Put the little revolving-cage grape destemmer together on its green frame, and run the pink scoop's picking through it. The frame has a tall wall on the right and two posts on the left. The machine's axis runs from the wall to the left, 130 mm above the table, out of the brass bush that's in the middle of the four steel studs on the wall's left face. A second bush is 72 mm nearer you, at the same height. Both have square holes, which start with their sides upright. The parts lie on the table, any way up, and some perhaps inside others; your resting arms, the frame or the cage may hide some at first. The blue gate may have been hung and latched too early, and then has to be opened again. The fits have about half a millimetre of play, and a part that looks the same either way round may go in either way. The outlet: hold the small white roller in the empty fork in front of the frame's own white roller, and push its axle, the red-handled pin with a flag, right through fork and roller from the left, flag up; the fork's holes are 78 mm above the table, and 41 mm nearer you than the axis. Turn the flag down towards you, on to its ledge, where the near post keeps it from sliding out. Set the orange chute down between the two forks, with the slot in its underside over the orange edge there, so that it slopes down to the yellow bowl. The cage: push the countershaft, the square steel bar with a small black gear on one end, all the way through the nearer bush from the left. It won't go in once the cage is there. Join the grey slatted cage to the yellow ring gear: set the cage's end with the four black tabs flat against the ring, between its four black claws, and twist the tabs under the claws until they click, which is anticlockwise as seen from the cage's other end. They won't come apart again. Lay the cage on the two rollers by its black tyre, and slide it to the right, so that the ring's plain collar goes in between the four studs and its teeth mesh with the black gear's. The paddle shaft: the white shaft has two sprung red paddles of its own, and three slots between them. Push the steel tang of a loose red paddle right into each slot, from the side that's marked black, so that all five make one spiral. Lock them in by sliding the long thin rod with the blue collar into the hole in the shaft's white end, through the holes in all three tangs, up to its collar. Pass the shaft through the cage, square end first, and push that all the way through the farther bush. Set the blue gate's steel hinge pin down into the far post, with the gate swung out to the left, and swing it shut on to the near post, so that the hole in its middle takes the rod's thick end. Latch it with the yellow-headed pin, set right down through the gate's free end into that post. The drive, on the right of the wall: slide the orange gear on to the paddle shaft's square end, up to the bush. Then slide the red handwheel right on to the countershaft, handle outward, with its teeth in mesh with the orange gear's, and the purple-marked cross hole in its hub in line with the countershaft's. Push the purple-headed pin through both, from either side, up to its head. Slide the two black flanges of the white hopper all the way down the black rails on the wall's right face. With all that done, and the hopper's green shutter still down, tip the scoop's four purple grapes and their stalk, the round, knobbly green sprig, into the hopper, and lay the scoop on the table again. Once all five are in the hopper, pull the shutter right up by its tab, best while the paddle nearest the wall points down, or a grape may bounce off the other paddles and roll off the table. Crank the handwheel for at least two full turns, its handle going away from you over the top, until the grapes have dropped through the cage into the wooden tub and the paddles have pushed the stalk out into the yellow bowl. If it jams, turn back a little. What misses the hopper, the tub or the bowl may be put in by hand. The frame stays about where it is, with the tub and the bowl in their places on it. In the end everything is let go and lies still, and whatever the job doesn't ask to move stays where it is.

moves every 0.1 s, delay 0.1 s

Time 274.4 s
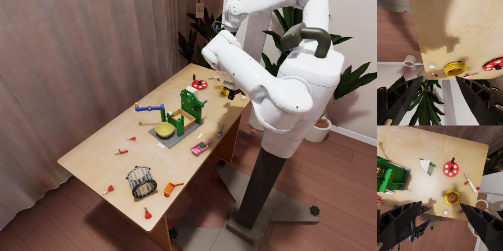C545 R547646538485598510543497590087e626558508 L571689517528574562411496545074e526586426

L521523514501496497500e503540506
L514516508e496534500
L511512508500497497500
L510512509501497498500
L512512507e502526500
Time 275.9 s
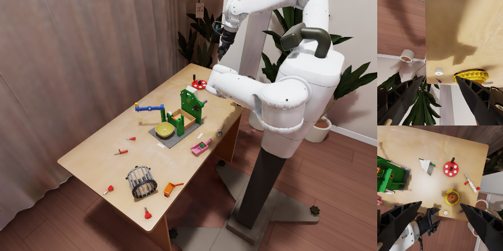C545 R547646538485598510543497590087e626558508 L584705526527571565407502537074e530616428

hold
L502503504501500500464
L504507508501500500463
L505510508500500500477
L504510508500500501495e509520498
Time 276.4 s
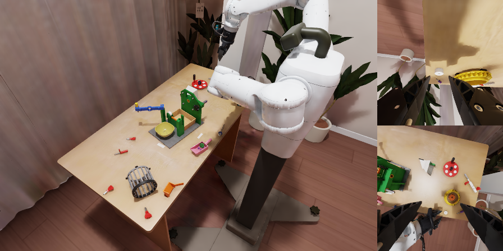C545 R547646538485598510543497590087e626558508 L585706528527570566407501537041e532618429

L504511508e509522497
L505510508
L503507507
L502506505
L502506504e506513497
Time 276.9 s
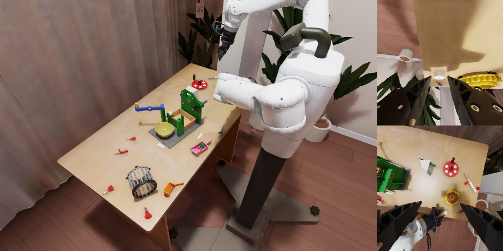C545 R547646538485598510543497590087e626558508 L587710532527570566407501537039e537625429

L502506504e507515496
L503506505
L501506505
L503504503
L501502501
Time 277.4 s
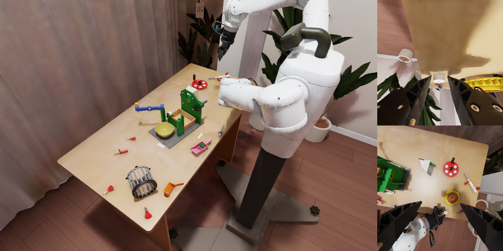C545 R547646538485598510543497590087e626558508 L588713535527570566407501537039e541629428

Le499505497
Le499505497
hold
hold
hold
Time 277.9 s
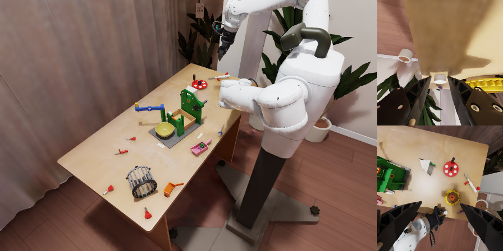C545 R547646538485598510543497590087e626558508 L588713535527570566407501537039e541630428

L499500500501500500461
L499500500501500500461
L500501499500500499476
L501501499500500500476
L500500500500500500476
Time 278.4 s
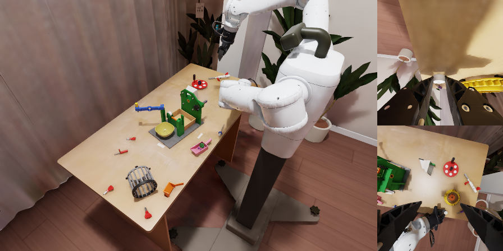C545 R547646538485598510543497590087e626558508 L588713535527570567407501537025e541631428

hold
hold
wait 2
R500500500500500500460 L497486498500499499490
R500500500500500500460 L494471496500499497490
R500500500500500500464 L496476499
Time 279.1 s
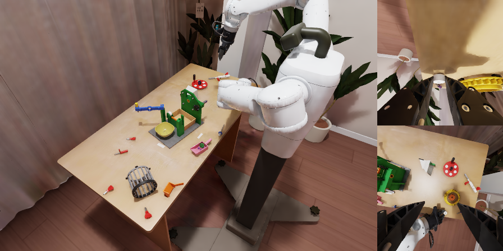C545 R547646538485598510543497590065e626558508 L587710534527570566407502536025e538630426

R500500500500500500483e492486490 L489480495501498495490
R500500500500500500494e489483487 L482478489500496491490e469502480
R502499503 L475474488500495489490e464502475
L487483493500497493490
R493498490501496502500 L488483492500498493490
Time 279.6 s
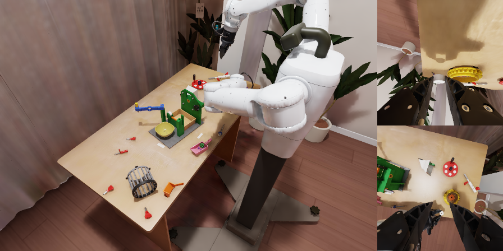C545 R547646539485598511543497590039e623554505 L579700530532566568406513531025e524628419

R488495482503492504500e493480483 L484478488500497490490
R485493478504489504500e492478480 L474475487501495489490
R494495489503493501500 L485482492501497493490
R492496488503494502500 L486482492500497493490
R487495483504491504500e494485485 L482477488500497490490
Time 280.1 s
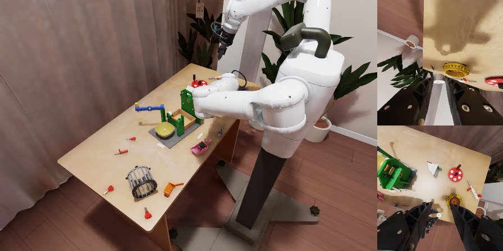C545 R542644531479597513532495595039e622549501 L571691524538561569407528526025e514627410

R485493478504489504500e493483482 L474475487501496489490
R493496487503493501500 L484483492501497493490
R492496487503493502500 L486482492500497493490
R488495482504491503500 L483477488500496490490
R486494478504489503500e496489486 L474474487500495490490
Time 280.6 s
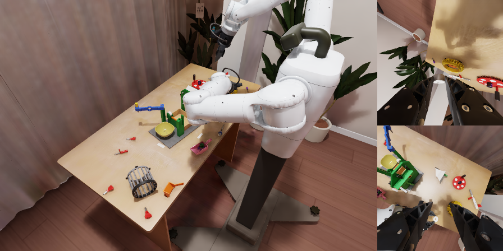C545 R535642523471595515518490598039e621545497 L561682518543555572412543520025e506626400

R491496486502492502500e495490487 L485483492500497493490
R492496487502493502500 L485482492501497493490
R489495483504491503500 L482478488501497490490
R487494478504489503500 L475476486501495490490
R493497486503493502500 L484484492500497494490
